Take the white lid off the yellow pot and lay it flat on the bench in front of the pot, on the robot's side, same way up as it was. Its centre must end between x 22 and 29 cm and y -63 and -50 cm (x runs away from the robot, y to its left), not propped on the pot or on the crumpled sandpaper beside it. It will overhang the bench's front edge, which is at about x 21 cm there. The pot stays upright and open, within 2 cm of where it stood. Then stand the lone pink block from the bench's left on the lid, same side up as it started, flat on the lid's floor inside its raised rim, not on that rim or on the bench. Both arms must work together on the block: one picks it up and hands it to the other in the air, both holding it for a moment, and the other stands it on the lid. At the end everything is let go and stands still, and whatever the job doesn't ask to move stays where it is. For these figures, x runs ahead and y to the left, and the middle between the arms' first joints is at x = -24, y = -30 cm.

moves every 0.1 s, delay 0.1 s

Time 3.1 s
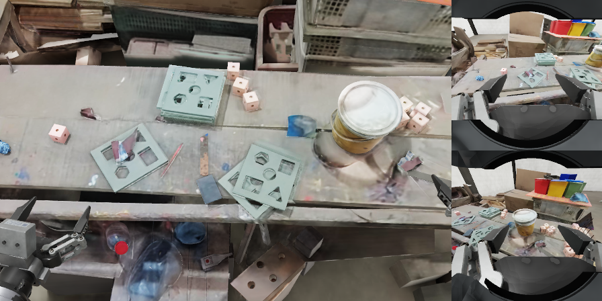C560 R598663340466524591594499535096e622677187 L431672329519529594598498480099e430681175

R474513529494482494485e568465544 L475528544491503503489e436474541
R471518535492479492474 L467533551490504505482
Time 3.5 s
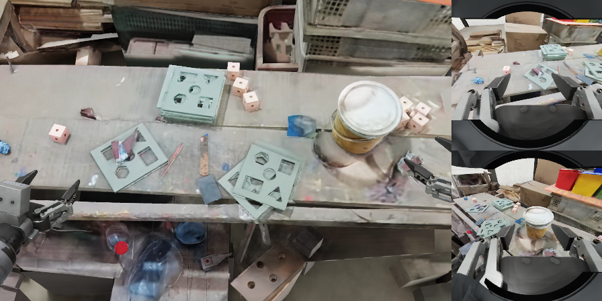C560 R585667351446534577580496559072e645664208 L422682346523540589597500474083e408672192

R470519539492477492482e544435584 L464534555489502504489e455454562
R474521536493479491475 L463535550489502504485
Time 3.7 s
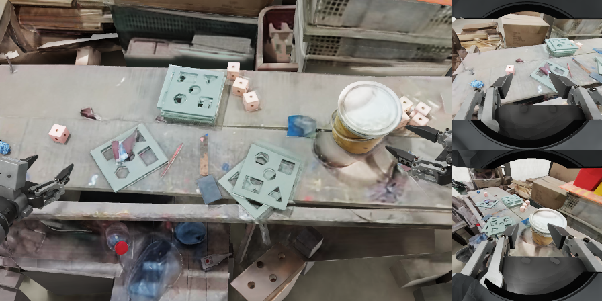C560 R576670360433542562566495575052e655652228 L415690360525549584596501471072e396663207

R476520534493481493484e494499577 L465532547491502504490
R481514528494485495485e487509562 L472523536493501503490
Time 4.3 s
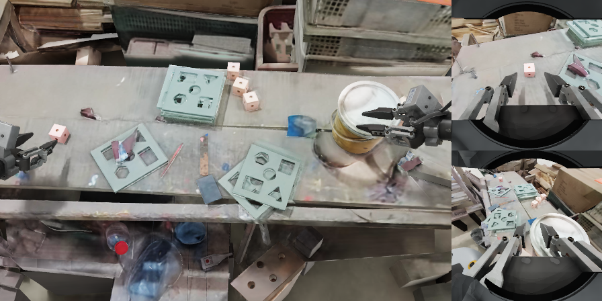C560 R567676370425552542547496588031e652651254 L404700375526558577595501468059e391657227

hold
hold
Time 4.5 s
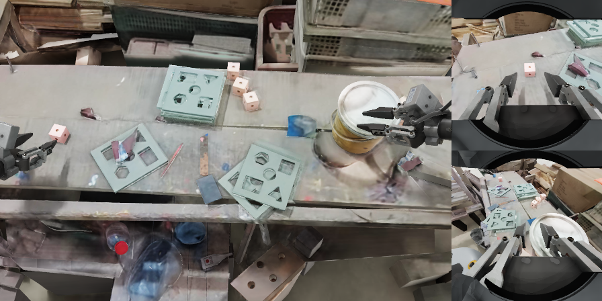C560 R567676370426552542547496588031e652651254 L403700375526558577595501468059e391657227

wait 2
R500506500 L502507505
R500511501 L504514511500498500500
R501515500 L506519514500497500500
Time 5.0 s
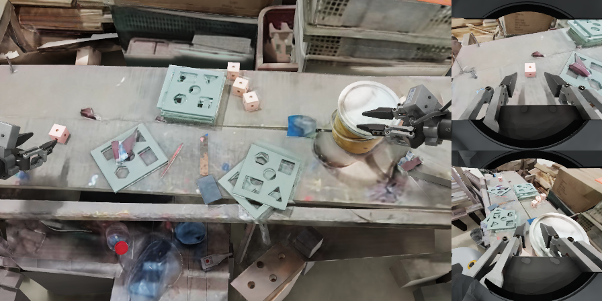C560 R567677371426552542547496588031e652651254 L404701376525558577595501468059e392658228

R501515500 L505519514500497500500e506507513
R501512501 L503515512500497500500e503501511
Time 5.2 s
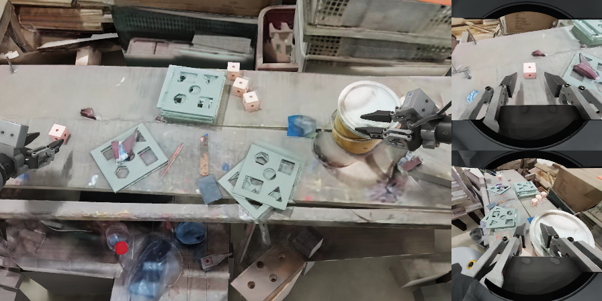C560 R567681371426552542547496588031e651652254 L405706380523558578596501471059e394661231

R501510501 L502512510
R501507500e502496499 L502508507500498500500
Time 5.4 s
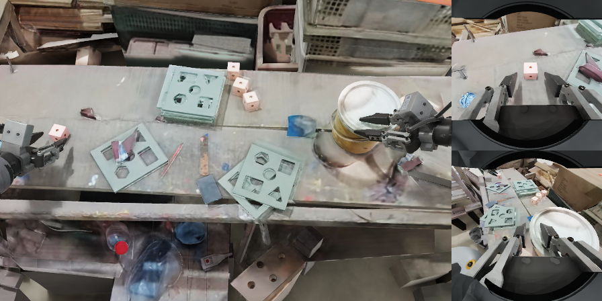C560 R567683371425552542547496588031e651652254 L406709382522558578596501472059e394661233

R501505500e503495499 L501506505
R501502500500500500478 L500503503500499500460
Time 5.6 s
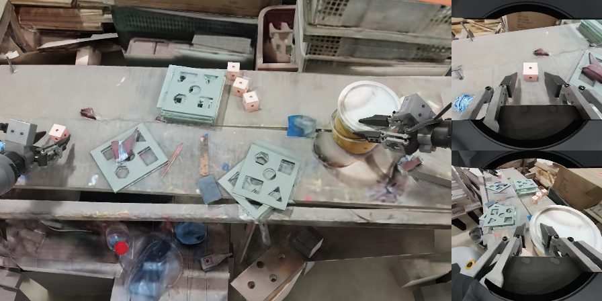C560 R567684371425552541547497588031e652652254 L406710383521558578596501473059e395662234

R501500501501500500478 L500501501500500500460e498495502
R501500500501500500485 L499500501500500500471e497494501
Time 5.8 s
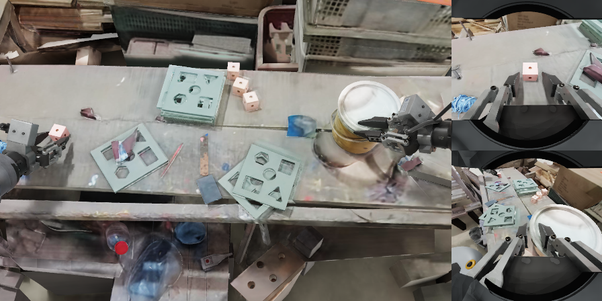C560 R567684371425552542547496588019e652651254 L406710383522558578596500473039e395662234

R501501500500500500495 L498500501500500501490
R501501500500500500495 L499500501500500500491
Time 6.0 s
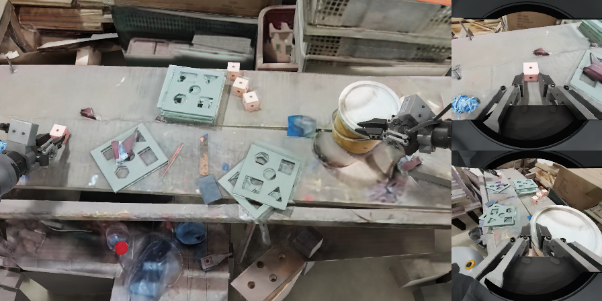C560 R567684371425552542546496588014e652651254 L406710383522559578596500473029e394661234

L499500500500500500491
R501501500500500500504 L499500500500500500491
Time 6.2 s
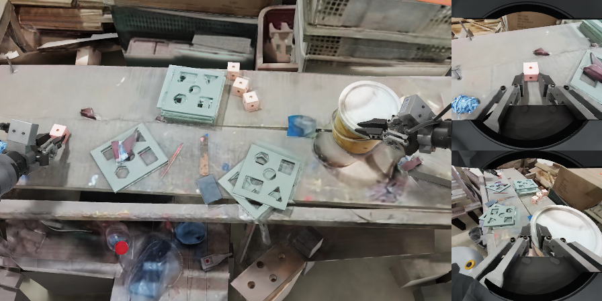C560 R567684371425552542546496588014e652651254 L406710383521559578596501473029e394661234

R501494500 L499489500
R501487500 L500479500
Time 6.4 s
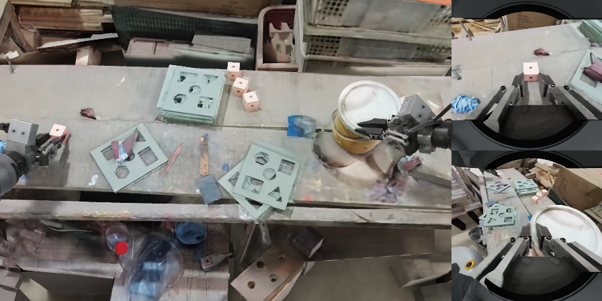C560 R567684371425552541546496588014e652651254 L406710383521559578596500473029e394660234

R501482501 L501471502
R499480501 L502471502
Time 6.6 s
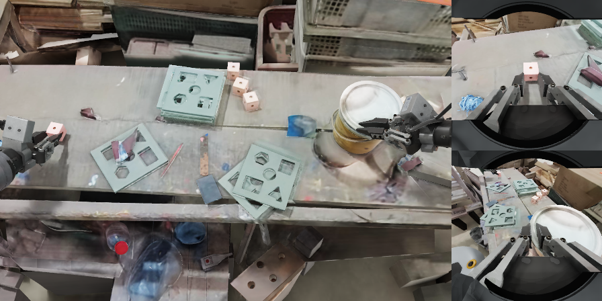C560 R568682371425552541547497588014e652651254 L405706383521559578596500473029e393659234

R499486501 L502483501e494488500
R497492500 L502492501e495490500
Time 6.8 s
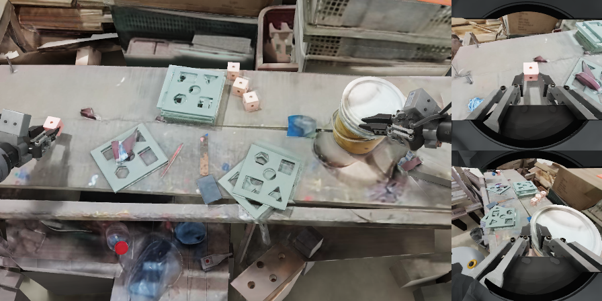C560 R568679371426552542547497588013e652650254 L405701383521559578596500474029e392658234

R497496500 L502501499
R497496500 L502501499
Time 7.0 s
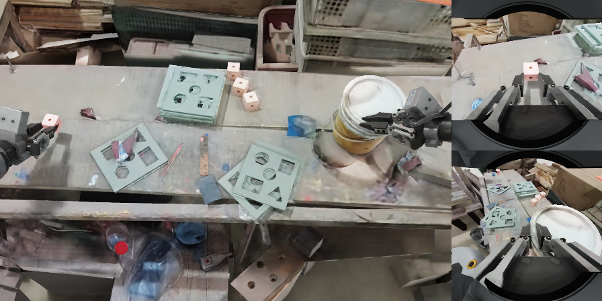C560 R568679371426552542547496588013e652650254 L406700383521559578596501473029e392656234

R498497500
R498497499
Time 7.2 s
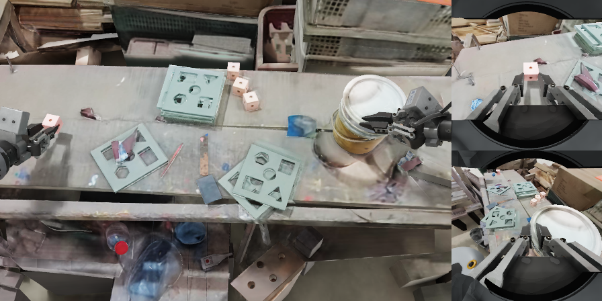C560 R568679371426552542547496588013e652650254 L406700383521559578596501473029e392656234

R498497500
R498498500
hold
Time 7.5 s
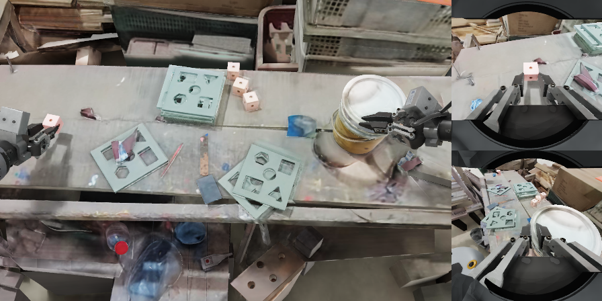C560 R568678371425552542547496588013e652650254 L406700383521559578596501473029e392656234

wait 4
R501500494 L510496497500503500490
R501500488 L520491494500506500490
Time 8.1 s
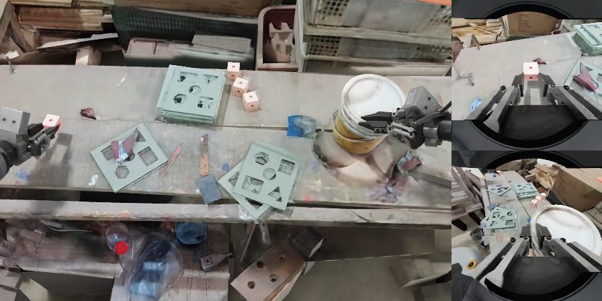C560 R567678371425551542546496588013e653650254 L406700383522559578596501473029e391655234

R502501478499500499500 L538485488500513500490
R502501471499499499500 L550480484500517500490e493483500
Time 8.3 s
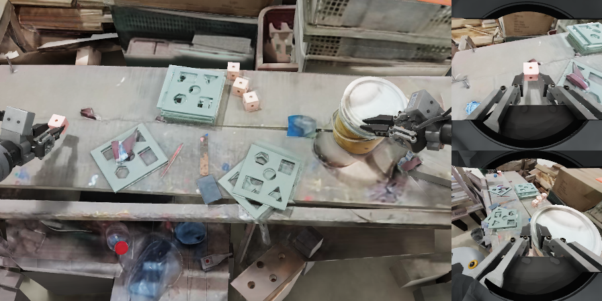C560 R568678367425552542547497588013e655647250 L414697381529559576593500464029e390653234

R503501461499498498500 L559479482501519500490e494484503
R504502456498498498500 L563481480501521501490
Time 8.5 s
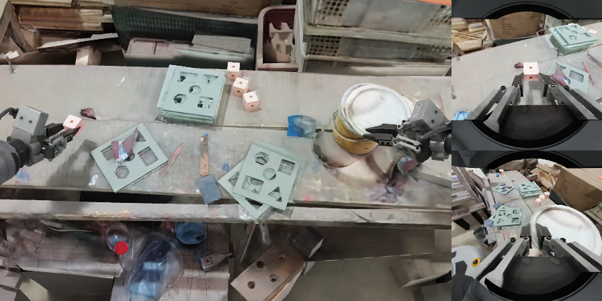C560 R569677362425552541546497589013e657643246 L422694378536559573589500455029e389651234

R503502452498498498500 L566487479500522501490
R503503451498498498500 L565489480500522500490
